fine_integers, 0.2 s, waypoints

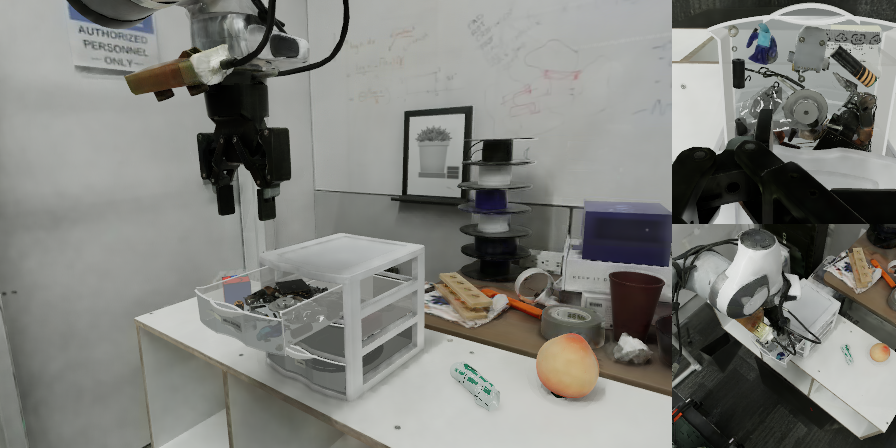R 542 2 256, -1 -1 -100, -2 100 -1, 75. Camera 230 -414 339, 74 64 -19, 65 -76 -4
54219,220,25629,252,-31347,100,7546

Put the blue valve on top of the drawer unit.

53175,-2875,21573,772,-31384,845,3542
